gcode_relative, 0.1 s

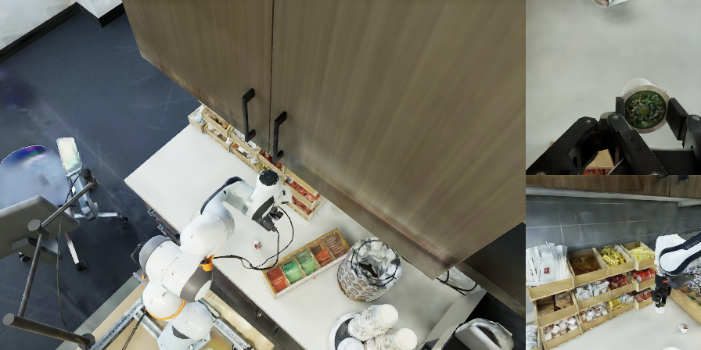R 500 26 115, 1 1 -100, -1 100 1, 44. Camera -15 -375 1722, 35 29 -89, 64 -77 0

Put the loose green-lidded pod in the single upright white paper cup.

G91 G1 X-17.7 Y17.2 Z12.4 A0.0 B0.0 C0.0 S3.6
